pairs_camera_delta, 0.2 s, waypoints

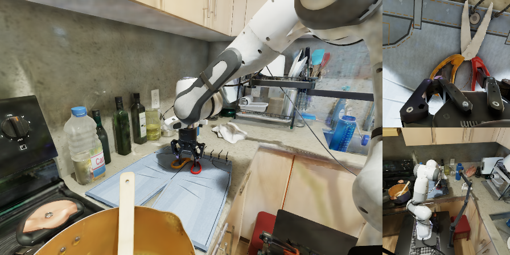R -15 149 777, -1 94 35, 95 11 -28, 62. Camera 432, 1 -94 -34

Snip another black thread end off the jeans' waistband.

position x=+8 y=-10 z=+21 rotation rx=-0.3 ry=-1.6 rz=-0.2 grip=+1
